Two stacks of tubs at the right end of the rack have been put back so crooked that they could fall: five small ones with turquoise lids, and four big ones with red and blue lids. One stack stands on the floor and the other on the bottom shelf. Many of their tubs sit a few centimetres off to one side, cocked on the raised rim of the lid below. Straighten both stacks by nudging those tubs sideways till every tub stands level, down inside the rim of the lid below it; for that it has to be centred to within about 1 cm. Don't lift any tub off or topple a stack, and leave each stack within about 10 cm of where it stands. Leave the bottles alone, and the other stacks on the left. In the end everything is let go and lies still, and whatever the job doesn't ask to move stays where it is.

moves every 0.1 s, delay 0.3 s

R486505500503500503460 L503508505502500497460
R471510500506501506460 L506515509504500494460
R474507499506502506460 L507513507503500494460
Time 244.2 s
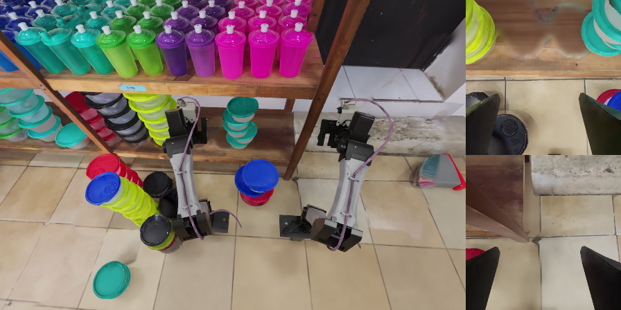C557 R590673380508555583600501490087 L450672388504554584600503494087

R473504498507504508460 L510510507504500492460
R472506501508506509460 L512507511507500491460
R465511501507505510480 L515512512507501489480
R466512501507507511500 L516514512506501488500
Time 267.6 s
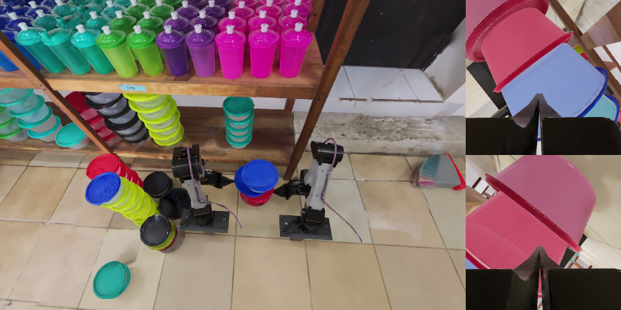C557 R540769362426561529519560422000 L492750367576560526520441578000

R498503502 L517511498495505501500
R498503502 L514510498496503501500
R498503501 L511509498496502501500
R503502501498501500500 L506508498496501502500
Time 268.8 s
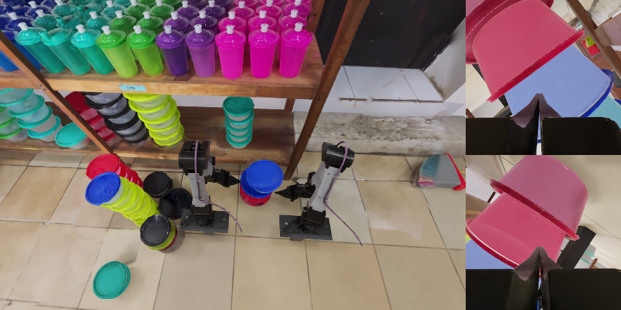C557 R548765360430563533508553416000 L501753367578560517528442577000

R505465498510498498500
R504465500510499498500
R503466499508499498500
R503466502509500498500
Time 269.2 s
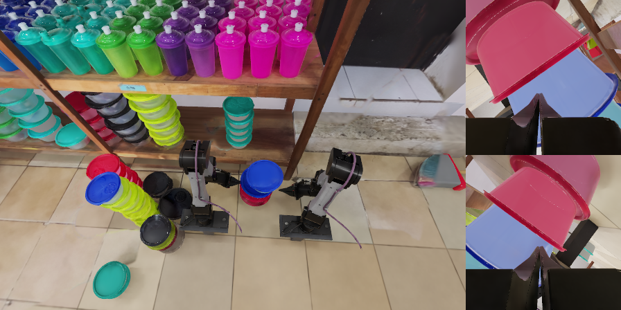C557 R551753359431562537510559420000 L501754367577561516529444578000

R504475505509500498500
R505478506508500499500
R504479505507500499500
R505478507508500498500
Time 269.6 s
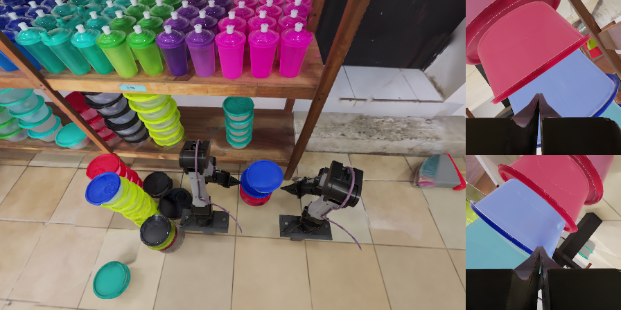C557 R551744357431561539511562422000 L501754366577561515529444578000

R505480507508500498500
R505482507507500498500
R504484506507500499500
R505484507507500499500
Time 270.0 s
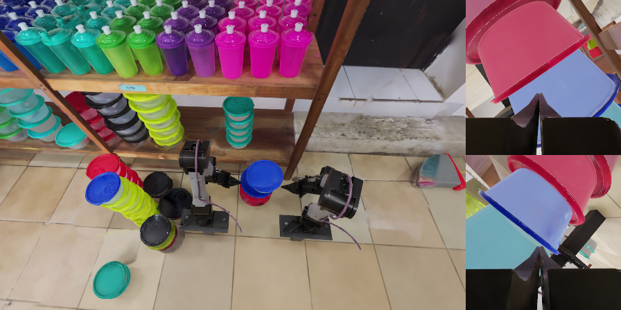C557 R550739356432561541511563423000 L501754366577562515529444578000

R504484506507500499500
R504484506507500498500
R504487506506500498500
R504490506506500499500
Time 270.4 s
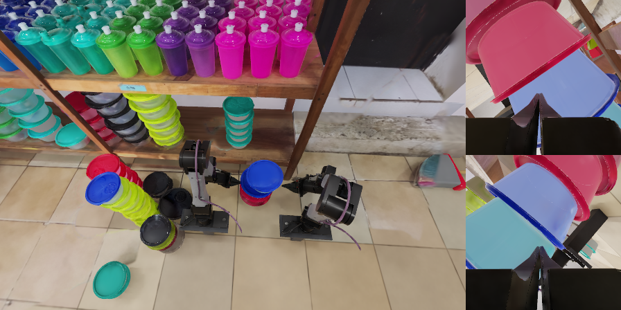C557 R551736357432560542511565424000 L501754366577562515529444578000

R504492506505500499500
R504492506505500499500
R504492506505500499500
R504492505505500499500
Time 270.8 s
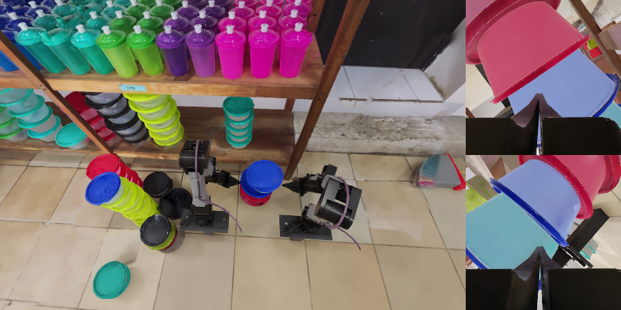C557 R551734356432560543511566425000 L501754366577562515529444578000

R503494504504500499500
R501496503
R501498501
hold
hold
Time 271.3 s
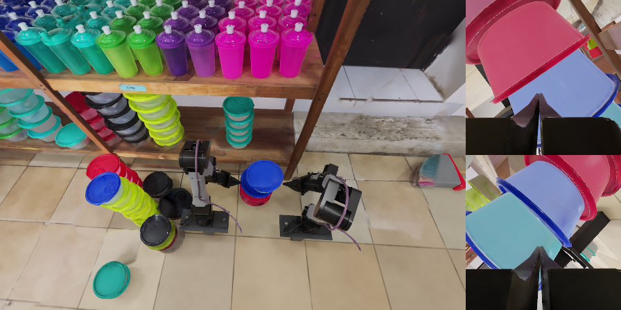C557 R552733358433559545511568427000 L501754366577562515529444578000

hold
hold
R491500504500496500500
R483501507500492500500
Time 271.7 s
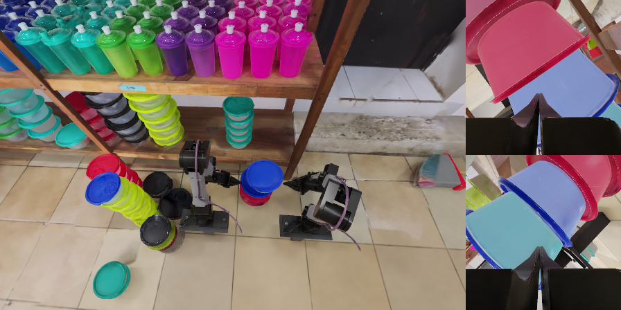C557 R552732358433559545511569428000 L501754366577562515529444578000

R480502508499492501500
R481504505495494502500
R487505502494497502500
R489505502495498501500
R490506503496498500500
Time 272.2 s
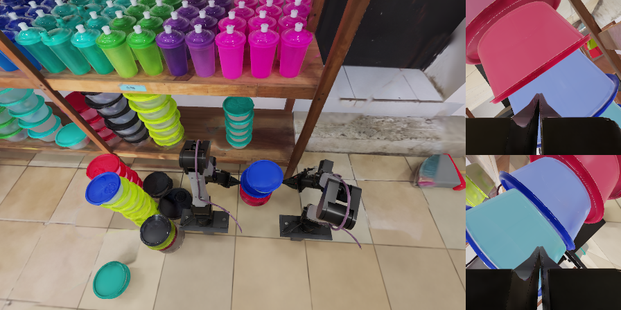C557 R548732360430558542518572433000 L501754366577562515529444578000

R490507503496498500500
R493507501495499500500
R493507501495499499500
R493507502496499499500
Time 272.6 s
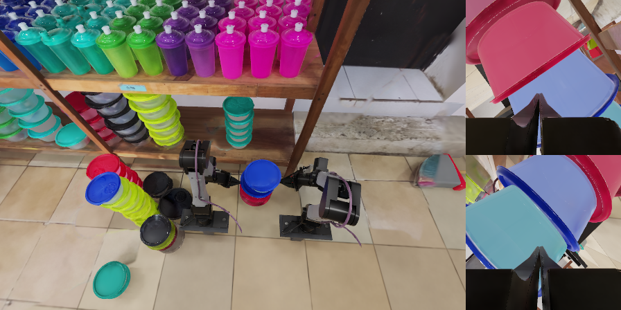C557 R544732361427557538521571433000 L501754366577562515529444578000

R492507503497498499500
R492508502496499499500
R494507501496499499500
R497506501496500499500
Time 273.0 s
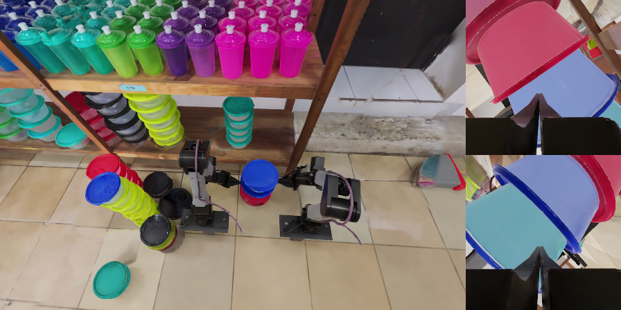C557 R541733361426557535523571433000 L501754366577562515529444578000

R499506501496501499500
R499506500497501499500
R499506500497501498500
R499506500497501498500
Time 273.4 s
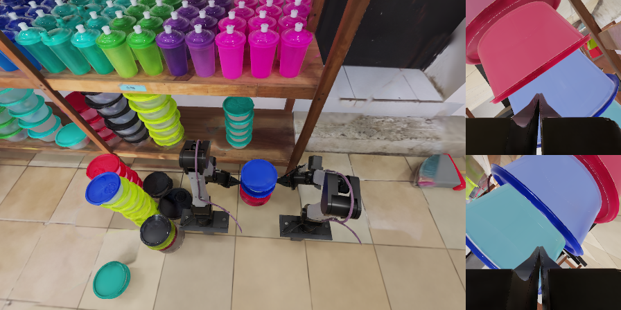C557 R540733361425557533523570433000 L501754366577562515529444578000

R499505499497501499500
R500504500
R500503499
R500502499
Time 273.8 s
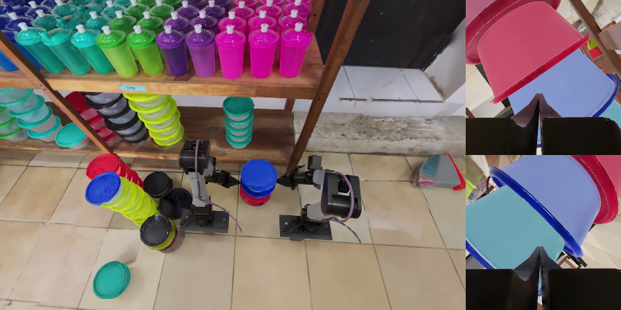C557 R539734362425558533524569432000 L501754366577562515529444578000

hold
hold
R508499497500503500500 L491499500500497500500
R517497494500506500500 L483497501500493500500
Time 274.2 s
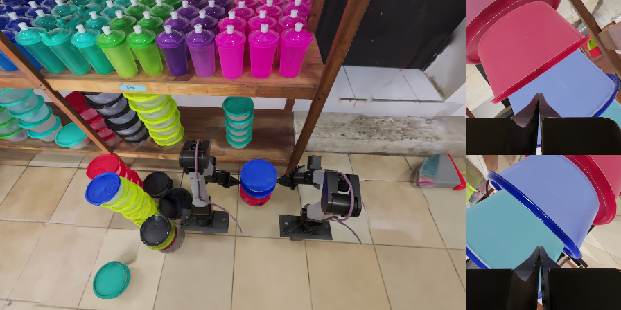C557 R540734362426559533523568431000 L501754366577562515529444578000

R528492491501511500520 L472491501501489499520
R534486490504513499520 L465485499502486499520
R532483489506512499540 L465481496503486499540
R526484490507509499539 L470482495505488499539
R522484494509506498528 L476484495505491499528
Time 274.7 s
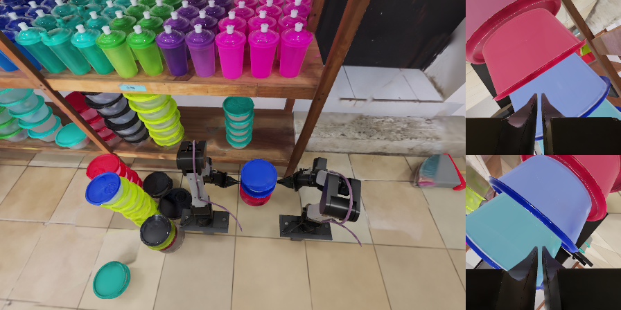C557 R546733360430560537515564425012 L495754367575563520522447582012

R516486499509504498508 L484488494504494499508
R515486501509503497530 L488490495504495499529
R513486500508503498529 L490491495504496499529
R513487500507503498517 L491491495503496499517
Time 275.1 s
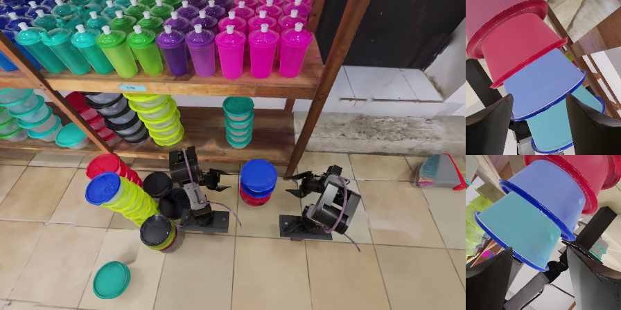C557 R554730356435561546504563423058 L485749367572563531510447584058

R511488501507502498500 L492492495503496499500
R510488501507502498500 L492492497503496499500
R510489501506503498500 L493493497503496499500
R510489501506503498500 L493493498503496499500
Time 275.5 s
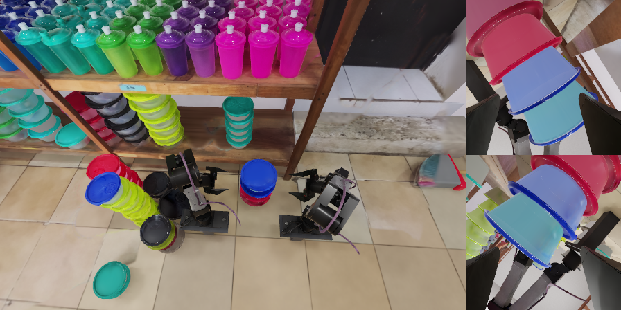C557 R558728356438561550501565424086 L481747366570562535506446584087

R509489501506502499500 L494493498503496499500
R506491502506501499500 L496494498503498499500
R504492503506500499500 L498495499503499499500
R502493503505500499500 L499496499
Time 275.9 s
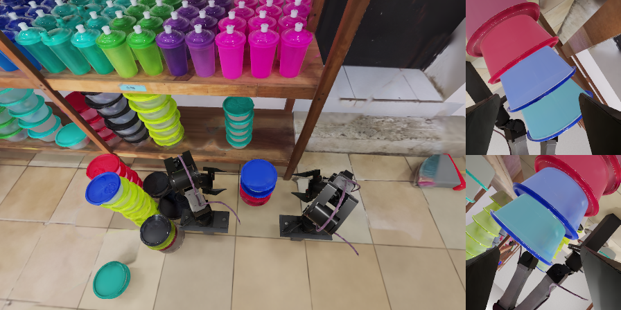C557 R561727355441560553499565424086 L479746366568562538503446584087

R502493503504500500500 L499496500
R502493503504500500500 L499496500
R502493503504500500500 L499496500
R502494502503500500500 L500496500
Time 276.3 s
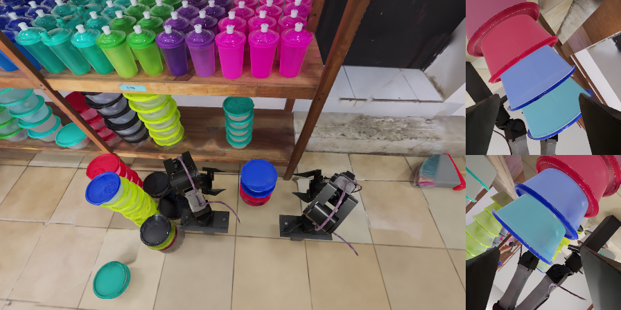C557 R562726355441560554499566425086 L478745365568562538503445584087

R501495501 L501498499
R501497501 L501499498
L501501497
L501501497
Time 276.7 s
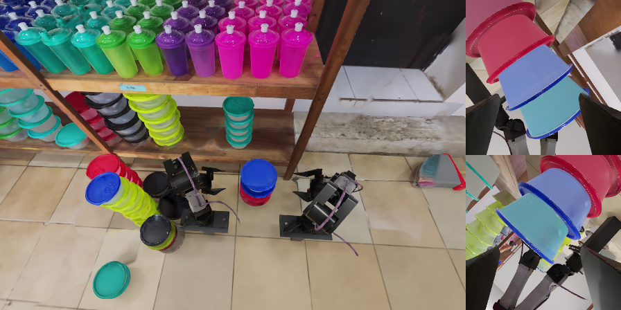C557 R562725355441559555499568427086 L478744366568561540502443582087

L501501498
hold
hold
hold
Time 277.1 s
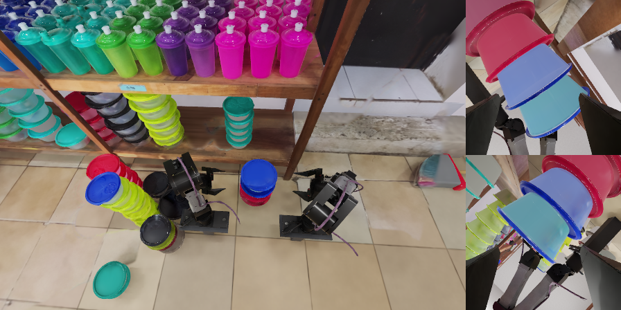C557 R562724356441558556499569427086 L478744366569561541502443582087

hold
hold
hold
hold
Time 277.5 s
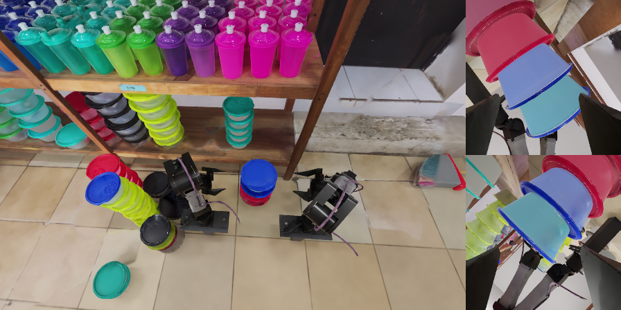C557 R562724356441558556499569427086 L478744365569561540501443582087

hold
hold
hold
hold
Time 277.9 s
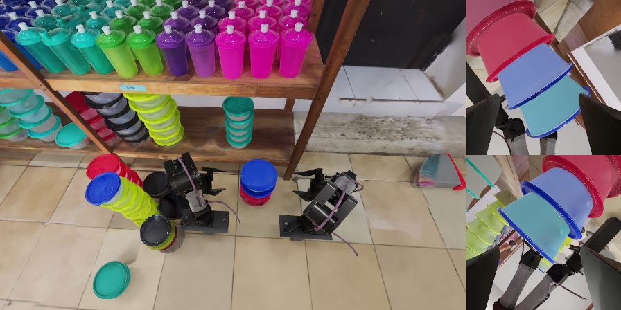C557 R562724356441558556499569427086 L478744365569561540501443582087

hold
hold
hold
hold
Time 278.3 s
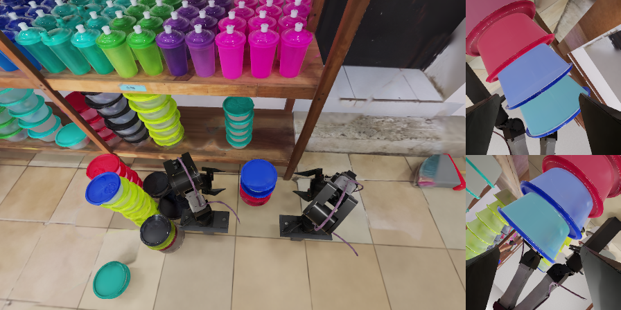C557 R562724356441558556499569427086 L478744365569561540501443582087

done
